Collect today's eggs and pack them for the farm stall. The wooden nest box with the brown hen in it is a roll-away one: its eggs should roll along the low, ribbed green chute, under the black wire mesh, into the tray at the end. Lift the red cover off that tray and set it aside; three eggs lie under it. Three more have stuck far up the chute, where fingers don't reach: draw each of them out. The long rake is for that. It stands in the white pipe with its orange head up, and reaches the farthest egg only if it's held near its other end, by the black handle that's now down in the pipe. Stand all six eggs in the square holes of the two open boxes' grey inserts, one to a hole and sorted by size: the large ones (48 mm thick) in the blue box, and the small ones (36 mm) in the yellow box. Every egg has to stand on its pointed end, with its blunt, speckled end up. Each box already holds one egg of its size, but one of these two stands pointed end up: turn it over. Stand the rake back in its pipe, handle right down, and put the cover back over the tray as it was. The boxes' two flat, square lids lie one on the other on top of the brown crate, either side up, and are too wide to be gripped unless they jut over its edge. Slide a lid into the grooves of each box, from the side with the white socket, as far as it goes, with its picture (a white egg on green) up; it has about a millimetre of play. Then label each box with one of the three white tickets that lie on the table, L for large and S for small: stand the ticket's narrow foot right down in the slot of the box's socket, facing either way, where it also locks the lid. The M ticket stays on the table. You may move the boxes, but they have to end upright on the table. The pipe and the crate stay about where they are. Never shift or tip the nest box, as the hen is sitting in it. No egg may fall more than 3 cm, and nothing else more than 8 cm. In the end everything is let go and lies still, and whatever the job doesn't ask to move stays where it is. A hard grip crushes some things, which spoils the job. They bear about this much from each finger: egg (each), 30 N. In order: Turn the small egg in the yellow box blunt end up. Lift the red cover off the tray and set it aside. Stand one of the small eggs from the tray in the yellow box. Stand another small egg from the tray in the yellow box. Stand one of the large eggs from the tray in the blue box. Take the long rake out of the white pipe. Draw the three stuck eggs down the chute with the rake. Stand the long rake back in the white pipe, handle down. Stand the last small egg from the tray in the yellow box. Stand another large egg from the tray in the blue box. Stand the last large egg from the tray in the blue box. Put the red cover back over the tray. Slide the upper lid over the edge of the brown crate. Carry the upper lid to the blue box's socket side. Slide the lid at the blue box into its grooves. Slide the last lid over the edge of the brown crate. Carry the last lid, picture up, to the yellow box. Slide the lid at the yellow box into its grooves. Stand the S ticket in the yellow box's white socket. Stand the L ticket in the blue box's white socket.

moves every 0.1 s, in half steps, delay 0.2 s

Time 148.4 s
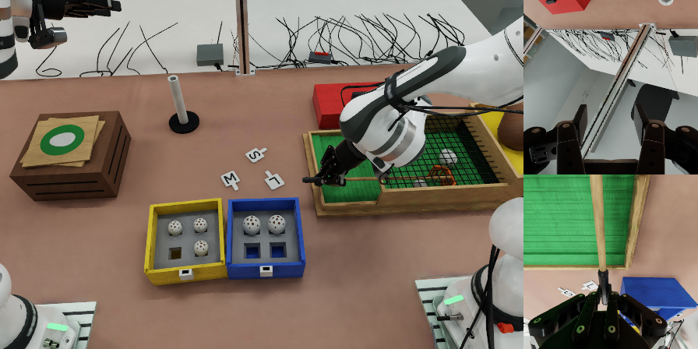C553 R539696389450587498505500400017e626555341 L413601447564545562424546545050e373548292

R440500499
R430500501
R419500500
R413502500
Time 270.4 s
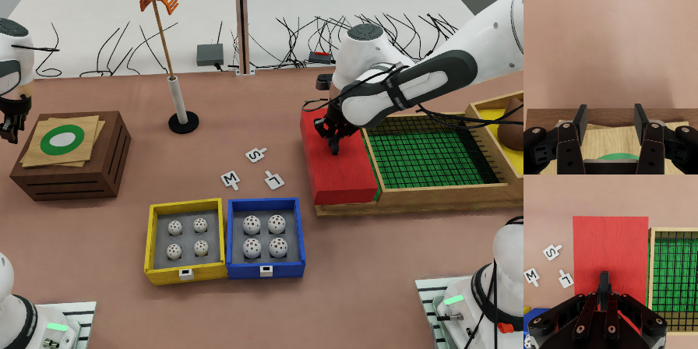C553 R552682414499600507600500506018e618553333 L325675413455589496493502600050e365552315

L494512523
L495512521
L493514519
L494514515
L496510509
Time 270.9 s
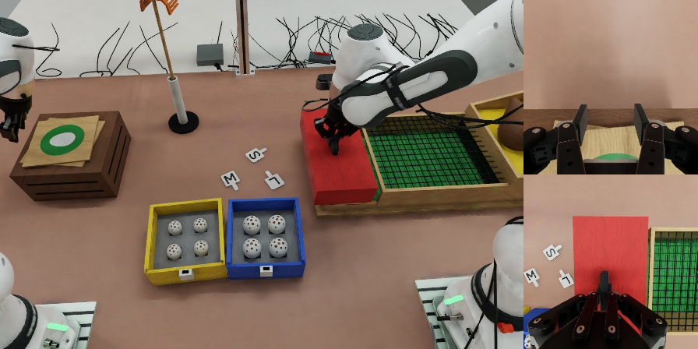C553 R552682414499600507600500506018e618553333 L325675415455589497494501600050e365553316

L499504504
hold
L500494498
L501494496
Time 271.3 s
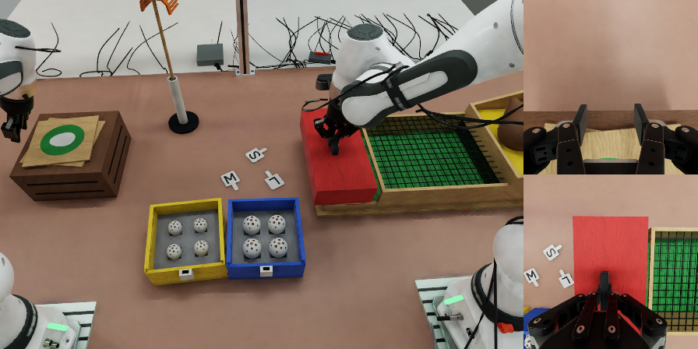C553 R552682414499600507600500506018e618553333 L324677416455589497494501600050e364554318

L501494496
L501496496
L501496496
R503500497 L501496496
L501496496
L501496496
L501496496
L501496496
L501496494
L501496494
L501498494
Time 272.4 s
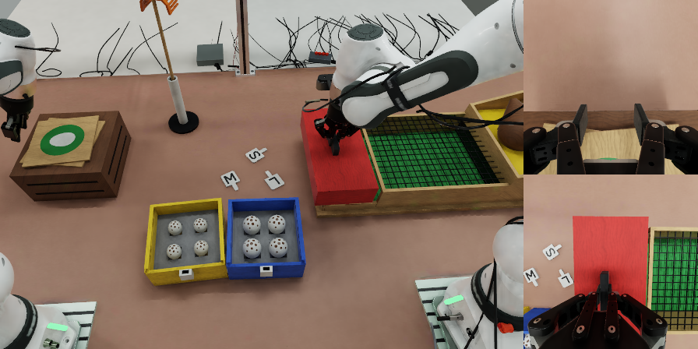C553 R552682414500600507600500506018e618553333 L324677417455589497494500600050e364554318

L501500494
L502502492
L501502494
L501502494
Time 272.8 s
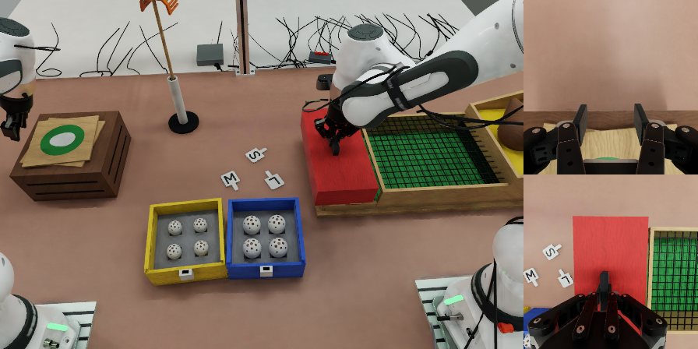C553 R552682414500600507600500506018e618553333 L324676417455589497494500600050e364553318

hold
hold
hold
hold
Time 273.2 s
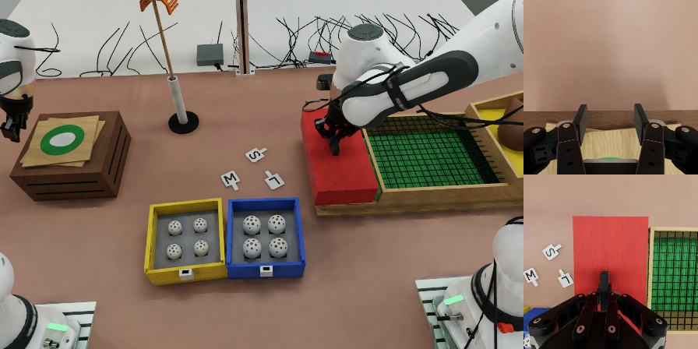C553 R552682414500600507600500506018e618553333 L324677416455589497494501600050e364553318

hold
R502502500
R506506501
R512514503
R515522506
R513530505
R510538509
R504544509
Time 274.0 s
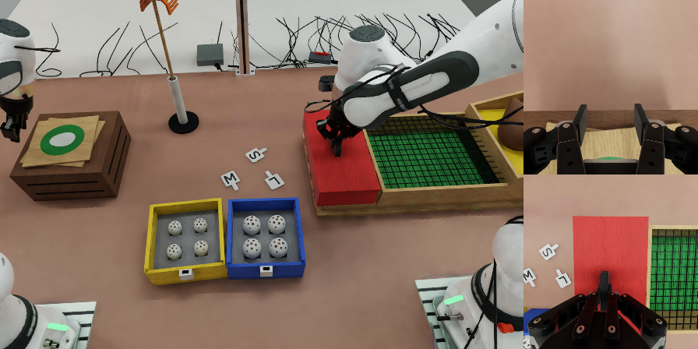C553 R555684414501600506600499505018e619553333 L324676416455589497494501600050e364553318

R499550510
R496550509
R495550511
R495546511
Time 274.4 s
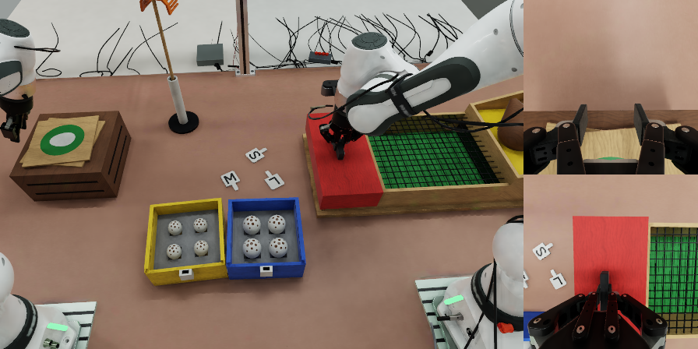C553 R557688413501600508600498505018e619553334 L324676416455589497494501600050e364553318

R498542510
R496536509
R494530509
R492526508
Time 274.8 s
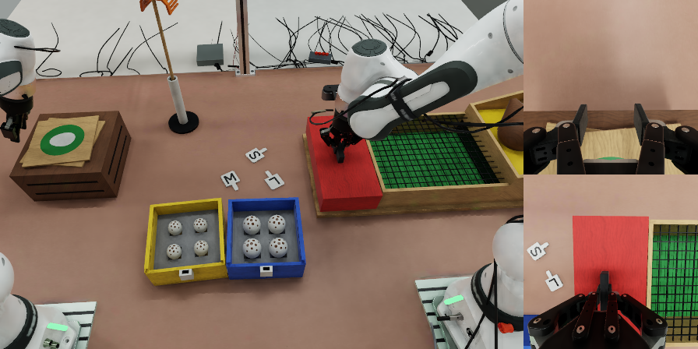C553 R557691414501600507600499505018e619554337 L324676416455589497494501600050e364553318

R492522508
R492520508
R492520508
R492520508
R492520506
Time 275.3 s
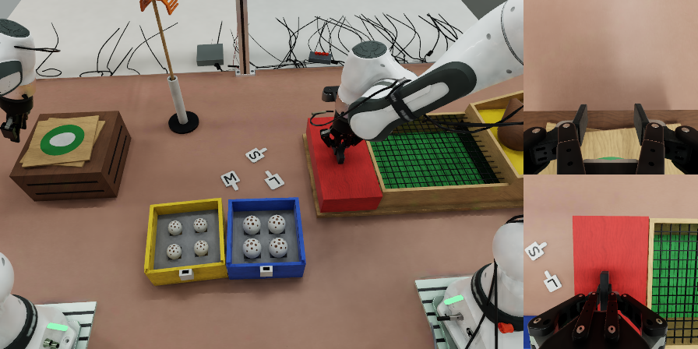C553 R557692414501600507600499505018e619555338 L324676416455589497494501600050e364553318

R491514504500500502528
R491508502500500502528
R491500502500500500527
R494498500500500500517
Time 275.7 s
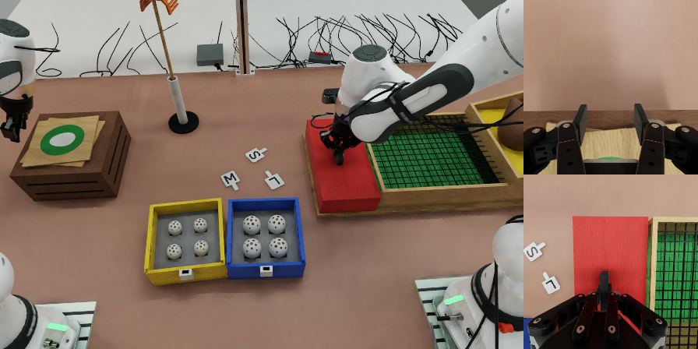C553 R557694415499600508600500506034e619555340 L324676416455589497494501600050e364553318

R498500500498500500505
R504502499
R506502500
R505502497
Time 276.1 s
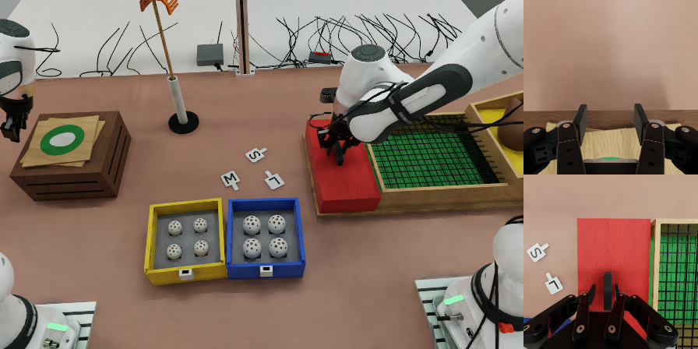C553 R556694415499600508600501506045e619555340 L324676416455589497494501600050e364553318

R503502497
hold
hold
hold
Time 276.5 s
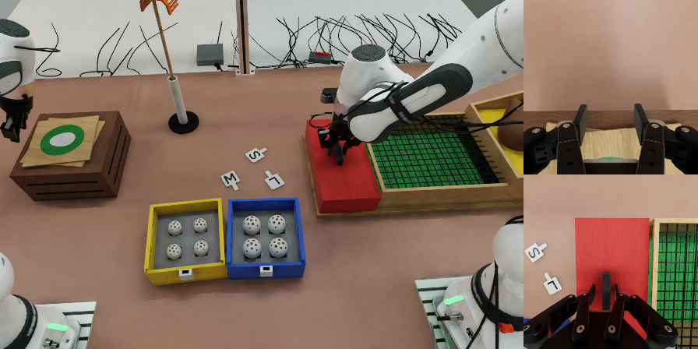C553 R556694415500600507600500505045e619556340 L324676416455589497494501600050e364553318

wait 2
R500484500
R500470498
R500432498
R503398497
